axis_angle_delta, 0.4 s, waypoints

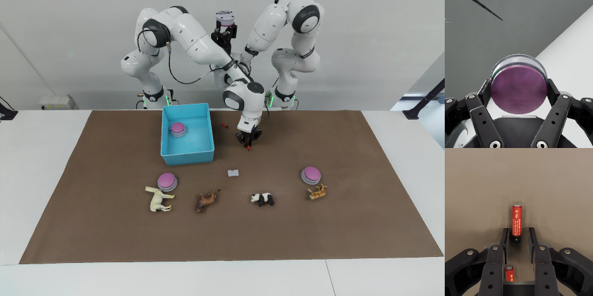R 401 137 14, 9 2 -100, 29 -96 1, 26. L 73 18 479, 2 4 100, -71 71 -1, 79. Camera 1052 -27 891, -58 3 -81, 2 100 2

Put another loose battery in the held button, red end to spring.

right position: 0.0 0.3 0.2; rotation: 0.33 0.79 -0.51 0.5; gripper: 2.6
left position: 0.0 0.0 0.0; gripper: 3.9
